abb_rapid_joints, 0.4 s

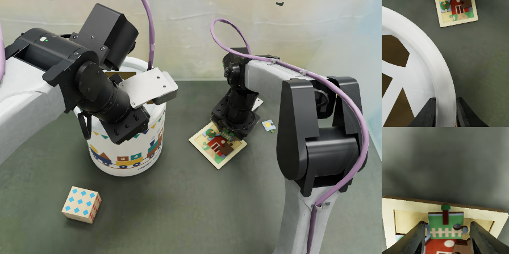R joints 6 123 85 -52 0 46, 388 -192 19, -1 0 -100, -65 -76 1, 40. L joints -29 89 83 -62 13 29, 293 29 223, 21 -37 -91, -87 -50 0, 18. Camera -3 -3 713, 50 -11 -86, -5 -99 10
T_ROB_R: MoveAbsJ [5.6,123.0,84.6,-52.4,0.0,45.9], vmax, fine, tool0;
T_ROB_R: g_MoveTo 39.9;
T_ROB_L: MoveAbsJ [-28.5,89.0,83.2,-62.5,12.9,29.4], vmax, fine, tool0;
T_ROB_L: g_MoveTo 17.7;

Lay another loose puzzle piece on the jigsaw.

T_ROB_R: MoveAbsJ [5.8,122.4,84.7,-51.9,0.2,46.0], vmax, fine, tool0;
T_ROB_L: g_MoveTo 12.7;
